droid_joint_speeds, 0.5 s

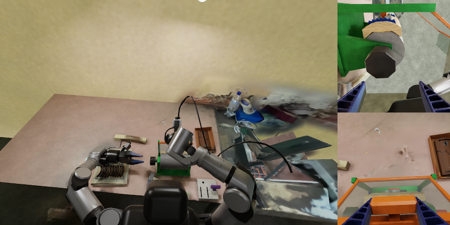R joints 6 -164 -58 -96 56 -66 153, 431 -76 330, 68 0 -74, -1 -100 -1, 56. L joints 102 151 80 -63 24 -87 -56, 405 137 126, -1 -100 0, 0 0 100, 76. Camera -91 -22 1077, 70 -1 -71, 2 -100 3

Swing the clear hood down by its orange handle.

[-0.14, -0.02, 0.15, -0.16, -0.31, 0.01, -0.06, 0.65, 0.00, 0.00, 0.00, 0.00, 0.00, 0.00, 0.00, 0.27]
